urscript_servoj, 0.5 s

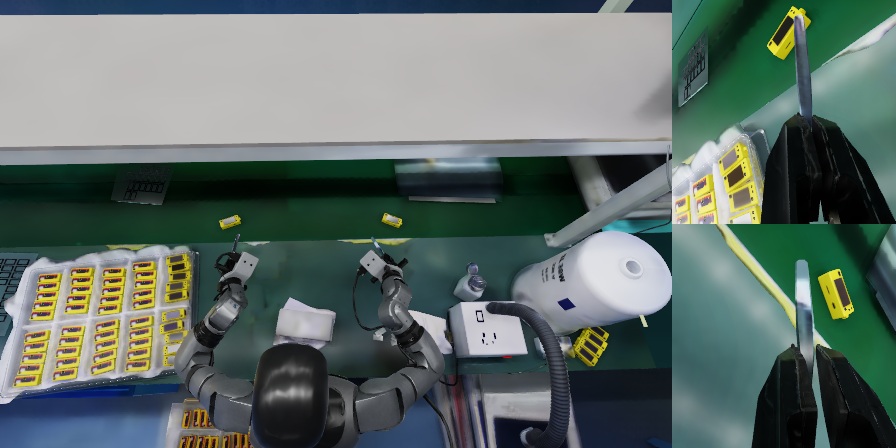R joints -32 -46 16 -25 -5 69 29, 367 -206 90, 77 2 -64, 51 -62 59, 8. L joints -39 53 -18 -29 -39 88 27, 355 232 94, 80 26 -55, -22 -72 -66, 4. Camera 50 -46 1017, 41 -2 -91, -1 -100 2
servoj([-0.5594, -0.8021, 0.2846, -0.4349, -0.0953, 1.1962, 0.5005]) # right
rq_move(229) # right
servoj([-0.6871, 0.9217, -0.3067, -0.4998, -0.6892, 1.5278, 0.4750]) # left
rq_move(243) # left

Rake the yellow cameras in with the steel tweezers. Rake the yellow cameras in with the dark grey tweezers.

servoj([-0.8485, -0.9065, 0.6092, -0.1211, -0.2353, 1.0415, 0.5386]) # right
rq_move(255) # right
servoj([-1.1477, 1.1390, -0.9755, -0.1853, -0.4700, 1.2482, 0.1086]) # left
rq_move(255) # left
